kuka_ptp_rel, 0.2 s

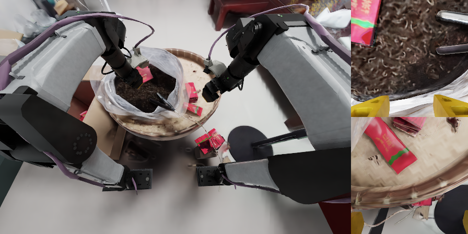R joints 4 92 92 -80 -4 -29, 317 -177 632, 18 8 -98, 54 -84 3, 82. L joints -5 106 103 -72 2 36, 400 172 613, 25 -6 -97, -64 -76 -12, 36. Camera 49 8 981, 42 -4 -91, -4 -100 2

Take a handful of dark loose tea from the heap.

R: PTP_REL {A1 2.66, A2 4.15, A3 0.27, A4 0.91, A5 0.07, A6 -4.09}
R: GRIP(80.1)
L: PTP_REL {A1 -1.80, A2 8.01, A3 6.29, A4 -0.86, A5 -0.86, A6 6.00}
L: GRIP(34.9)
